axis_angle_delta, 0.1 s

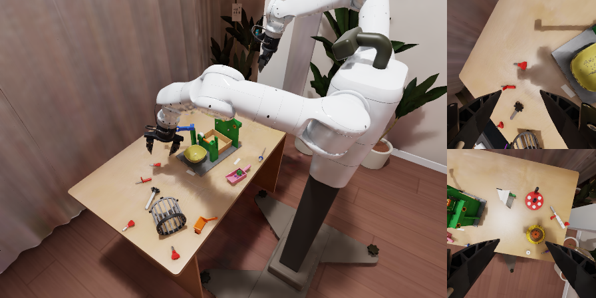R 443 -322 292, 18 0 -98, 16 -99 3, 87. L 580 280 120, 23 22 -95, -64 -70 -32, 74. Camera -54 745 856, 41 -59 -69, -82 -57 0

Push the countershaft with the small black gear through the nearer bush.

right position: 0.0 0.0 0.0; rotation: 0.37 0.92 -0.13 0.1
left position: -1.9 2.3 -2.0; rotation: 0.63 0.45 -0.63 9.4; gripper: 7.5
